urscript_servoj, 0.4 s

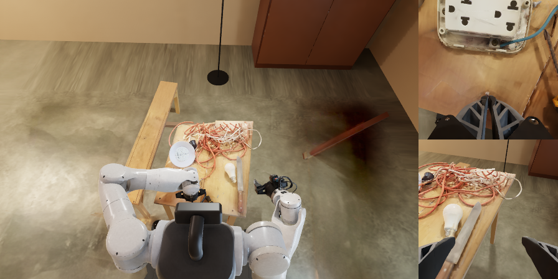R joints -115 -82 123 -135 -11 50 55, 351 -296 166, 77 22 -60, 29 -96 1, 82. L joints 17 -58 18 -106 -156 -1 71, 291 58 14, 0 1 -100, 18 -98 -1, 1. Camera -114 -18 1222, 55 -1 -84, 1 -100 2
servoj([-2.0055, -1.4253, 2.1535, -2.3491, -0.1950, 0.8716, 0.9637]) # right
rq_move(0) # right
servoj([0.3025, -1.0192, 0.3151, -1.8516, -2.7259, -0.0259, 1.2312]) # left
rq_move(252) # left

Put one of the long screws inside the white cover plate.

servoj([0.1874, -0.9589, 0.3008, -1.8879, -2.7379, 0.2848, 1.2424]) # left
rq_move(255) # left
